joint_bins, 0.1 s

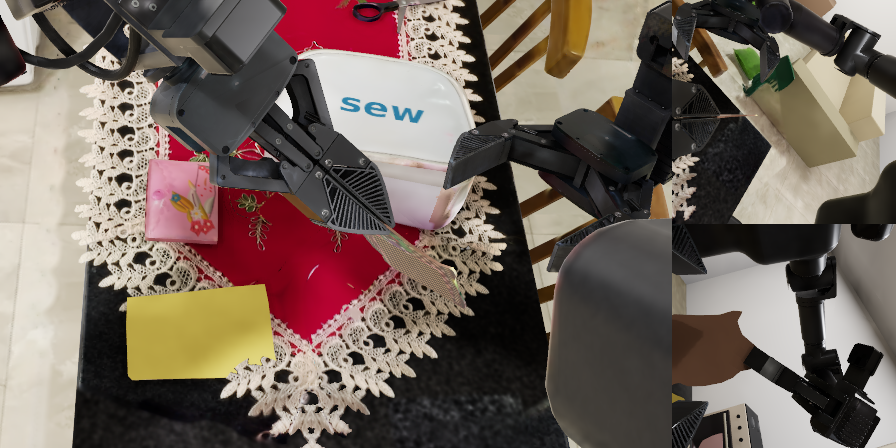R joints -42 -49 55 -91 -66 7 87, 326 -56 156, -48 87 12, 83 50 -27, 103. L joints -89 63 -91 -113 44 -15 -65, 314 39 187, -36 -76 -55, -71 60 -37, 1. Camera 1 196 697, 50 -22 -84, -12 -98 18

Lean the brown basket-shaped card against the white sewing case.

135 112 124 118 122 123 118 255 122 121 127 129 132 149 128 0
